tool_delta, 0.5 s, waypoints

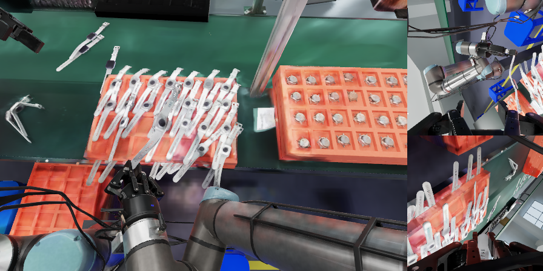R -179 502 126, -38 45 81, -69 -72 8, 21. L -292 243 270, 79 33 -51, -6 88 48, 59. Camera 710, -1 92 39, 100 1 0

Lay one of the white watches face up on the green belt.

R470577477447489521480 L500500500500500500499
